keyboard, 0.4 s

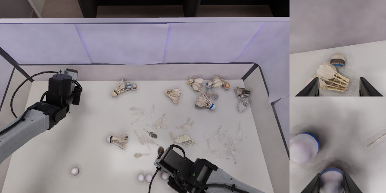R 123 745 26, -9 100 3, 57 2 82, 25. L -311 685 362, -21 66 72, 95 31 -1, 44. Camera 763, 0 90 43, 100 0 0

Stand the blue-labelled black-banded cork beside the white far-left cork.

R> s1 x6 L> d1 r1 i1 q2 l1 z11
